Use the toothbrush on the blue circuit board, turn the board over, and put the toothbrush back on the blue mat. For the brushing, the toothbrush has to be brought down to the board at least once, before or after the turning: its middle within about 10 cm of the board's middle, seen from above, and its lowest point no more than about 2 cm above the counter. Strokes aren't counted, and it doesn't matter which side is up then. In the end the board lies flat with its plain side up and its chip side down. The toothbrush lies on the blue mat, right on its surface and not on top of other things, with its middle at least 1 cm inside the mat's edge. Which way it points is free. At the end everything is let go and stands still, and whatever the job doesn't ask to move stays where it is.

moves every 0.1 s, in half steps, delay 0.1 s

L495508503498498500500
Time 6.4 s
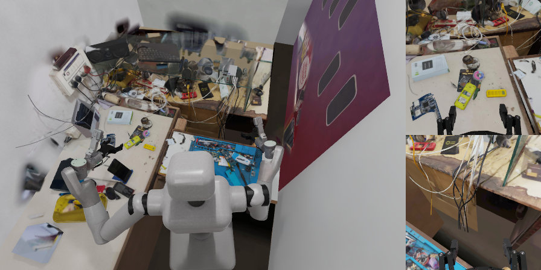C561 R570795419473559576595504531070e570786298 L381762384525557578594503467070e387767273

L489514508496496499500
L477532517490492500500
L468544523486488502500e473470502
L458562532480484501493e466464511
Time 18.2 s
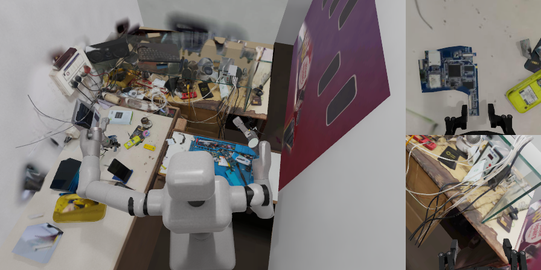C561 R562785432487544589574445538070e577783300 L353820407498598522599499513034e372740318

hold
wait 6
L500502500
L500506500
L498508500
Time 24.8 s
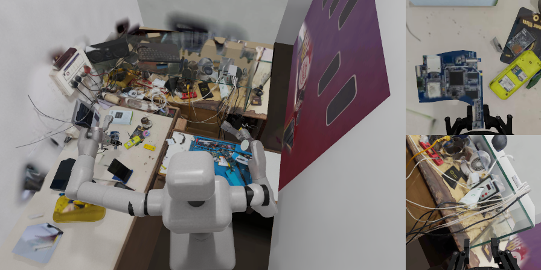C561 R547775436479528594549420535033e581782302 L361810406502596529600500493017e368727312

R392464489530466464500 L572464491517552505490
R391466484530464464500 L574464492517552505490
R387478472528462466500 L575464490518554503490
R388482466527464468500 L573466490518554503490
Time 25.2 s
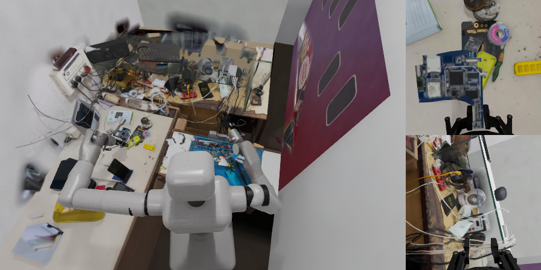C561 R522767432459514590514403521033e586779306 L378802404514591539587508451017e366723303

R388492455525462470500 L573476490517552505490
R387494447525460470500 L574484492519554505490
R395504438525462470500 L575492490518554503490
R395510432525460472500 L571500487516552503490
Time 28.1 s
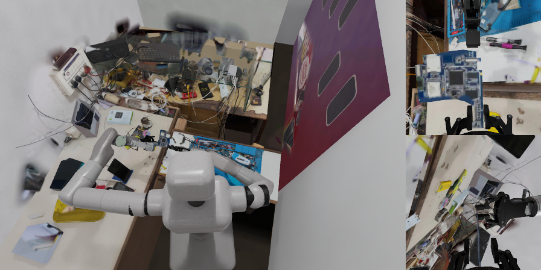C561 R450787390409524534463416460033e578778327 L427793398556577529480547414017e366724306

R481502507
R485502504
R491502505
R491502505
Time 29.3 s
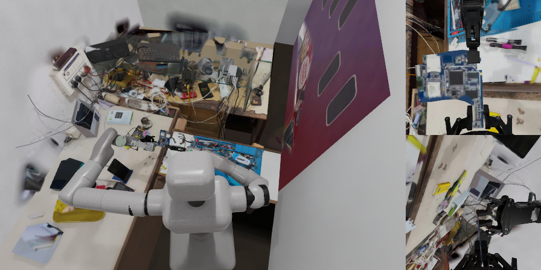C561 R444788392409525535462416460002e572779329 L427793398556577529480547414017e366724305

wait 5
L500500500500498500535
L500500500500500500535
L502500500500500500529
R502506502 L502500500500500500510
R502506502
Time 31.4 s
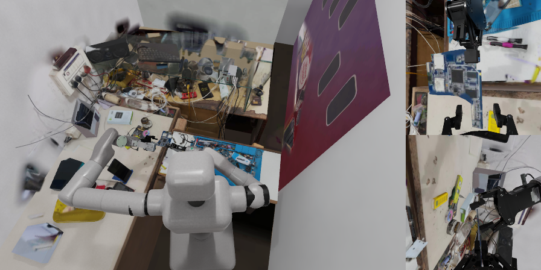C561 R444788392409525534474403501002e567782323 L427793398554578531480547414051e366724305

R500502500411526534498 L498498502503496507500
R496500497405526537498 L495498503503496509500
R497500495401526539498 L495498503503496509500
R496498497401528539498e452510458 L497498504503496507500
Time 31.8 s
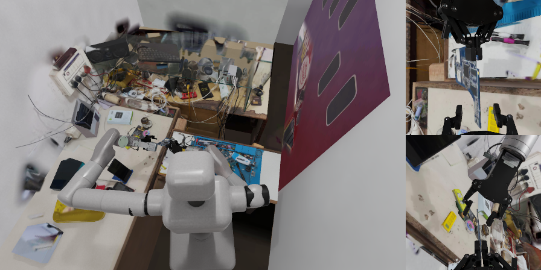C561 R444788393409525534503423564002e557787313 L426793399550580533480548414051e366724305

R497498495398530540498e457506463 L499500504503496507500
R499500496399528538499 L497500506503496509500
R499498496403526539499 L499500506503496509500
R496494497404526539499 L501500504503496507500
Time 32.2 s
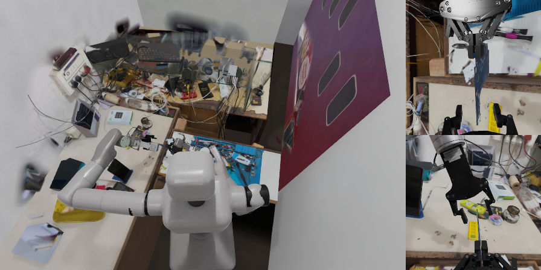C561 R445789393410526534533492594002e547788305 L425793400545582536480548414051e366723305

R494494497409524538499e463496480 L501500504503496507500
R496494499415524535499e492498497 L499502504501496506500
R500502498429520525499 L502502502501498506500
R502502498438516522498 L502502502503498507500
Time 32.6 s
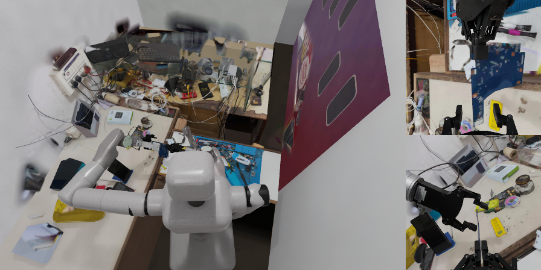C561 R444788392409524535542559569002e539787300 L425794401540583538481548414051e366724305

R500498498450514520498
R500502498459510514498 L500502500
R499500496479504507498e507502505
hold
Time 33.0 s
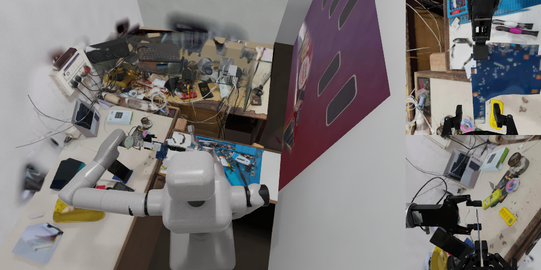C561 R444788392409525535538583540002e538787300 L426794401539584539480549415051e366724305

hold
hold
hold
hold
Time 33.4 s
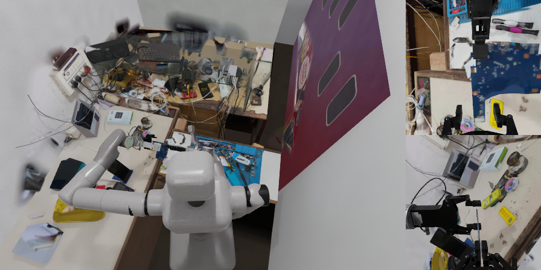C561 R444788392410525535538583540002e539787301 L425794401538584539480549415051e366724305

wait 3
L498500498
L494500497
L494502497500498502460
L498502500500498502460
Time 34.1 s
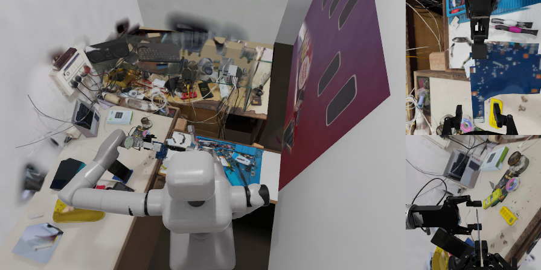C561 R444788392409525534538583540002e539787301 L425794401538584539481549415045e366723305

L502500498500500500461
L502500500500500500480
L500500498500500500483
L500500498500502500483
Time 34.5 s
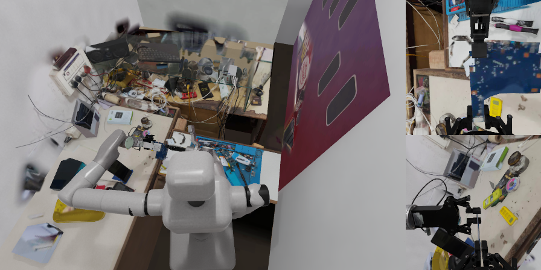C561 R444788392409525534538583540002e539787301 L425794401537584540481549415017e366723305

L502500498500502500483
hold
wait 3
R500502500500500500528
R500502500500500500528
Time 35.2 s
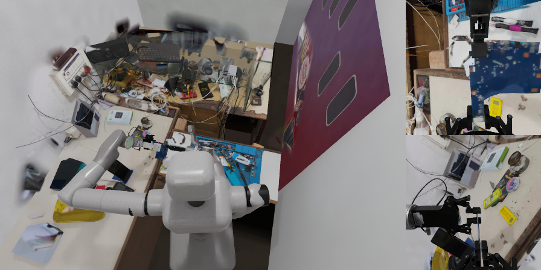C561 R444788392409525534538583540005e539787301 L425794401537584539480549415017e366723305

R500502500500500500522
R500502500500500500506 L497500504
L497500504
L498498502
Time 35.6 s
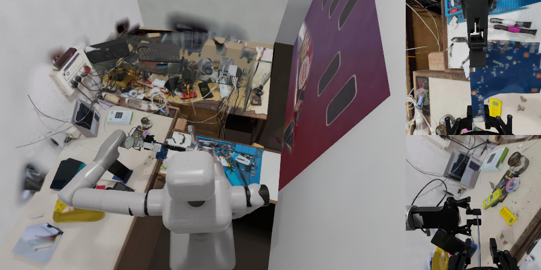C561 R444788392409525535538583540029e539787301 L425794400537584539480549415017e366723305

L498498502
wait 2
R509498497
R515496492
R538496490500502498500 L492504499498498502490
R558498491501502494500e562506494 L486506498495498503490
R585506498504506487500e586506496 L465520492486500512490
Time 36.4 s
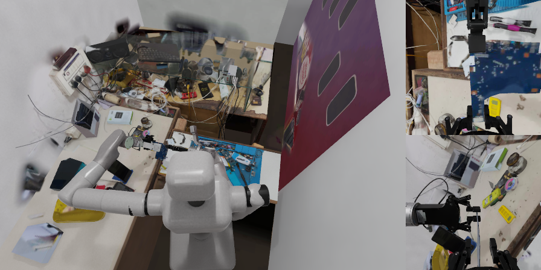C561 R449787391410525535538583540029e543788299 L424795400536585538480547414017e366724305

R603516501511508480500 L445532489479500519490
R614522506512510474500 L425544488473500526490
R620534509513512470500 L411554484469500531490
R623534506515512468500e597482475 L411556484467500531490
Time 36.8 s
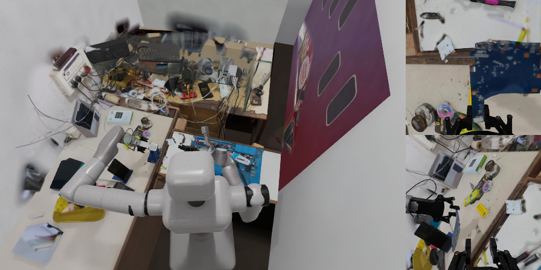C561 R470790392417535542553573543029e559787296 L410802397522595523474528408017e367724310

R622536498513512468500e602474470 L416556482467500531490
R626538488514512466500 L437562488476500524490
R625538480514514466500 L457566493483500516490
R623538465513512468500 L477566492491500509490
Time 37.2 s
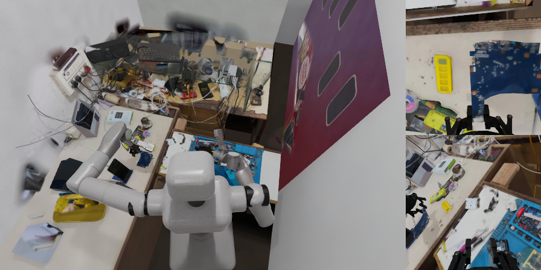C561 R495796392431547555572554544029e577782288 L395814394503600503472504404017e370727319

R621538455511512467500 L493562495
R619540442509512467500 L501546494
R616538436509510469500 L499534494
R611540425509510471500 L500520498
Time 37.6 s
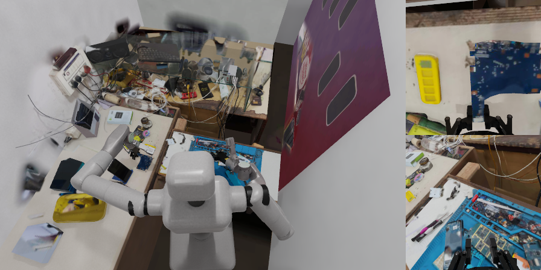C561 R519802385448554567586531541029e592768273 L393824394500600501472501404017e372729322

R608542420506510473500e532386404 L500512498
R601542413504508474500e520382416 L502504498
R601540413504510474500
R583538412501508480500 Le503486509
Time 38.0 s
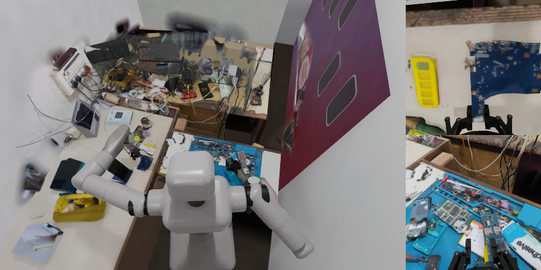C561 R544808371466555576593507537029e599744255 L393826393500600501472501404017e372729323

R572538417499508484500 Le502484511
R557536422498506489500
R544532428497504495500e464452458
R532528440e462468461
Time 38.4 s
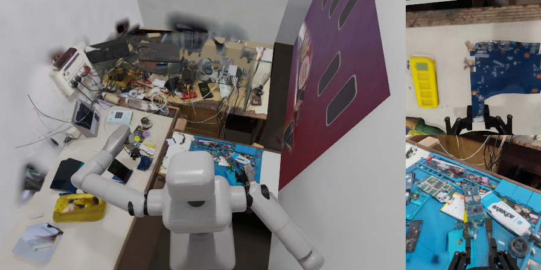C561 R554813358472556578594500534029e597731247 L393826393500600501471501404017e372728324

R528522454
R519514471
R511510480
R506504489e480500487 Le503488509
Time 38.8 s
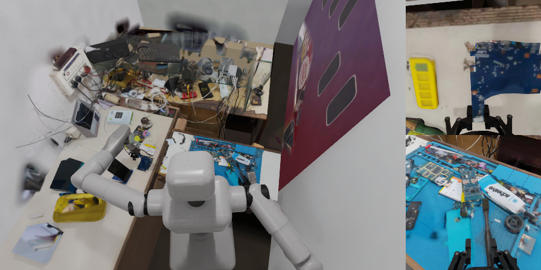C561 R558816350473557578594500533029e592726242 L393826393500600501471501404017e372728324

R505502495e480502487 Le503490507
R506502499 L496498501
R504500501
hold
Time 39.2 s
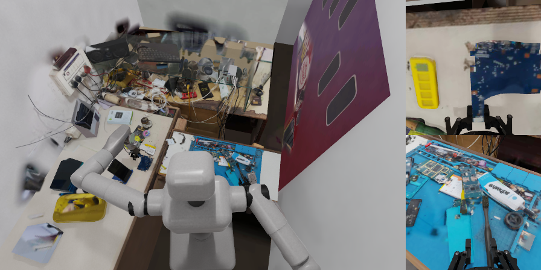C561 R558817349473557577594500533029e590726241 L393826393500600501471501404017e372727324

hold
hold
hold
hold
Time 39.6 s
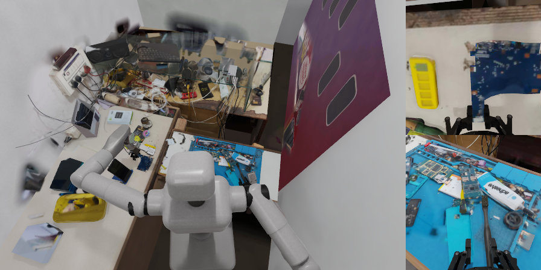C561 R558817349473557577594500533029e590726240 L393826393500600501471501404017e372727324

L500500500498500500519
L500500500498500500519
L500500500500500500516
L500502500
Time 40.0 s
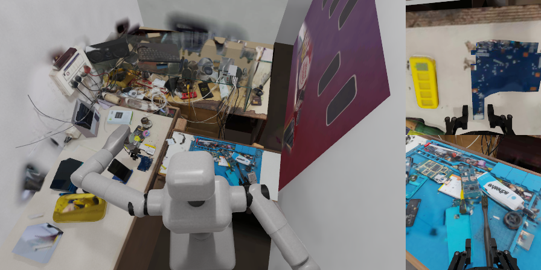C561 R559817349473557578594499533029e590726240 L393826393500600500472500404033e372726325

hold
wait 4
L500494498
L500486498
L491472507
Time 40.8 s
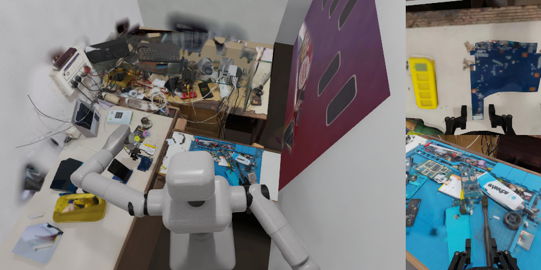C561 R558817349473557578594500533029e590726240 L393826393500600500471500404035e372726325

R502502500e478510488 L480460513
R510504502e474512486 L457446527
R520504503 L440440535
R522510502 L420438546
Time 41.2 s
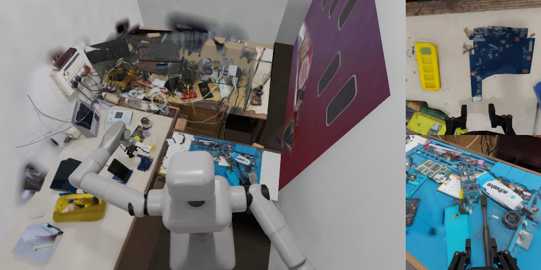C561 R560817349473557577594500533029e587727239 L387818395500600499471499404035e372724324

R522514502 L409440548
R514516502e477524492 L417448547
R508518501e471528489 L428454541e517478533
R506514503 L452468531e514478527
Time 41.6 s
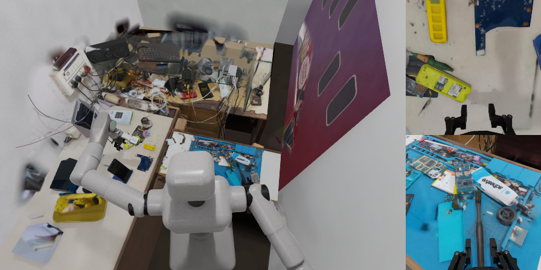C561 R563820349473558577594500533029e586729239 L370808403501600499471499404035e373722327

R502510502 L462476520
R498504500 L484488510
Re488506496 L495494503
Re488506496
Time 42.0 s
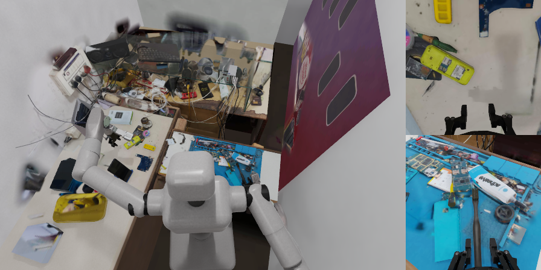C561 R564821349474557578595499533029e584732238 L364804406500600500472500404035e375720331

hold
hold
hold
hold
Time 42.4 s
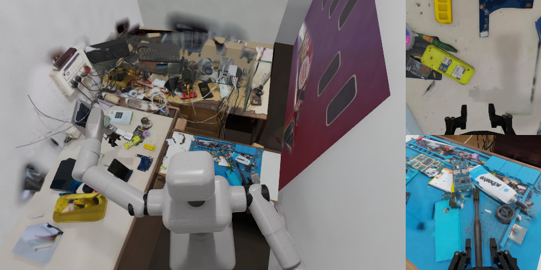C561 R564821349473557578594500533029e583732238 L364804406500600500472500404035e375720331

hold
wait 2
R498506500
R496510499
R494508499
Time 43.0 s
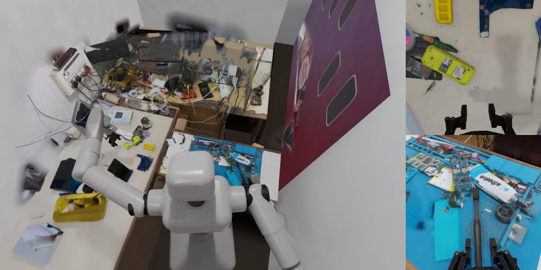C561 R564822349473557577594499533029e583733238 L364804407500600500471500404035e375720331

R496506501
R498506502e481514495
R500506502e479516494
R502506502
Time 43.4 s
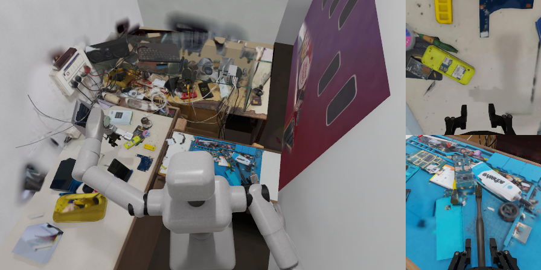C561 R563824349473557577594500533029e581734237 L364804407500600500471500404035e375720331

R502506500
R498506500
R496506499
R500500500
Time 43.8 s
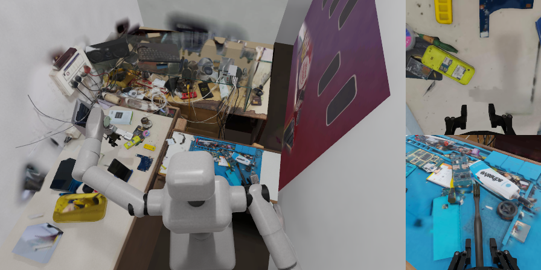C561 R563825349474557578594499533029e580736237 L364804407500600500471500404035e375720331

R500500500
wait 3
R500502500
R500502500500500500471
R500502500500500500471
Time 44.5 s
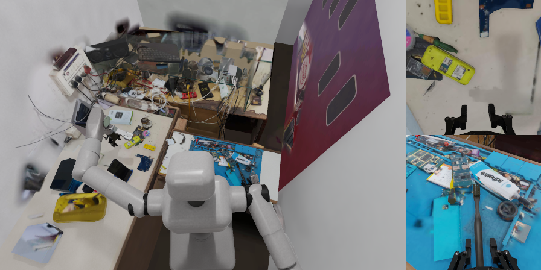C561 R563825349473557578594499533024e580736237 L364804407500600500471500404035e375720331

R498502500500500500482
R498502500500500500490
R498500500500500500490
R500500500500500500490
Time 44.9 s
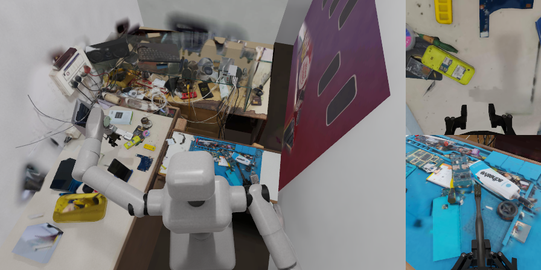C561 R563825349473557578594499533011e580736237 L364804407500600500472500404035e375720331

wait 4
R500496500
R500492500
R497478504
R495464507
R481452519501502504490e476494488
R469444527501502508490e469504489
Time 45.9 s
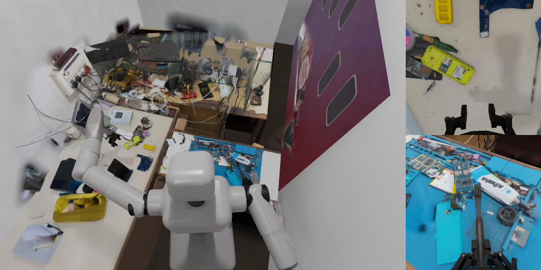C561 R562821350473558577594500533011e580735237 L364804407500600500472500404035e375720331

R448442544503504519490
R430444556504506525490
R409456564505504533490
R400464569504502539490
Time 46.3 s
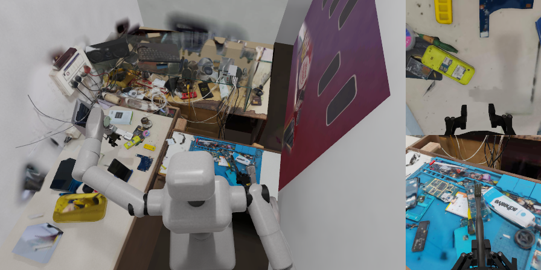C561 R550811358467554578594514530011e576740237 L364804407500600500472500404035e375720331

R393476570504494539490
R389482569504490537490e477602553
R386488563502482535490e480600564
R385486560505476533490
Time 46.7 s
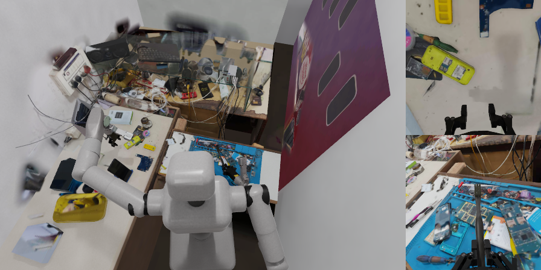C561 R528809370450543575585539534011e573757246 L364804407500600500472500404035e375720331

R386488552504470525490
R383490546505464519490
R381490535508458511490
R382492527510454504490
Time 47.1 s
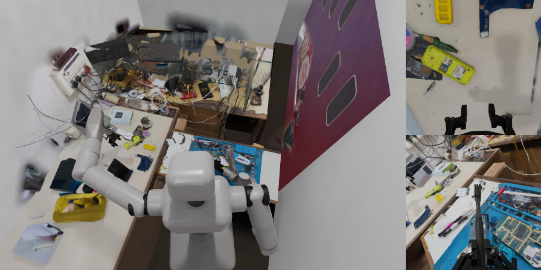C561 R503808378427532561567552553011e573773263 L364804407500600500472500404035e375720331

R384490516513452494490
R385488510516452488490
R389486500517454481490e487532615
R393486497520456475490e477524614
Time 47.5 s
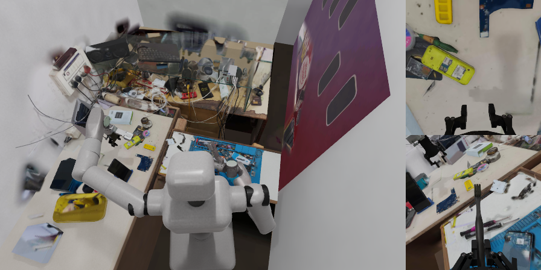C561 R479809379413534535548544576011e574782286 L364804407500600500472500404035e375720331

R394480491523460473490
R397480485525464470490
R402480482526470466490
R404482482528474466490
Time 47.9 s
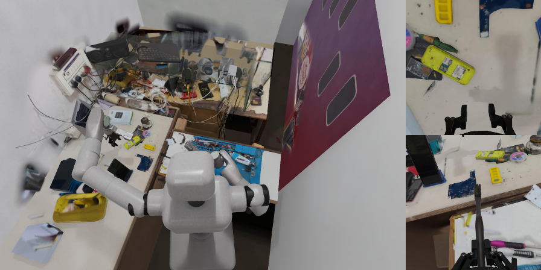C561 R459809375416552517532522592011e568785307 L364804407500600500472500404035e375720331

R409490485525478474490
R415500488520484477490
R432510495513490484490
R442510495507492493490
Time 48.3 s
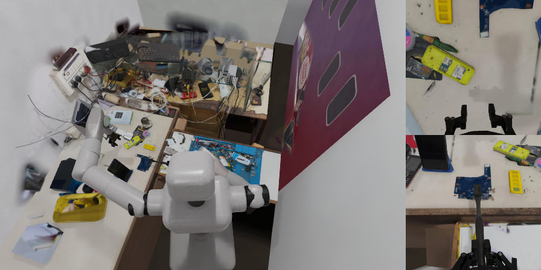C561 R443810372426566516522502597011e558785321 L364804407500600500472500404035e375720331

R465512502
R475506502
R488500502
R494498499
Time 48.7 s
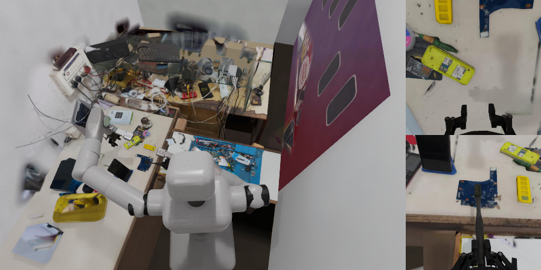C561 R437812372428567515520499598011e552784324 L364804407500600500472500404035e375720331

R496496501
R496496501
R498496500
R498496500
R498496500
hold
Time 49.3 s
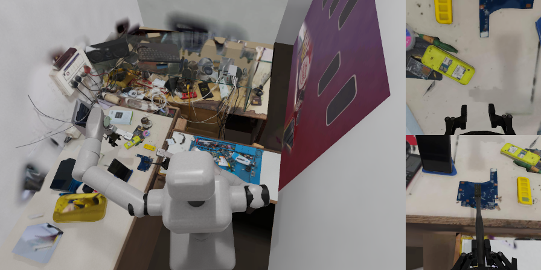C561 R436812372427567515520499598011e551784324 L364804407500600500472500404035e375720331

hold
R496508501
R493516505
R489532506
R485540506
R477532504
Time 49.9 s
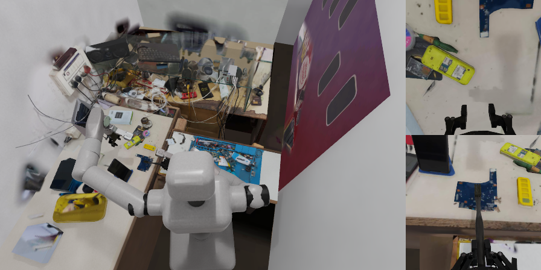C561 R434816373427566516520499598011e550784325 L364804407500600500472500404035e375720331

R473522504
R463508506e476490524
R458502507e471486530
R474498508
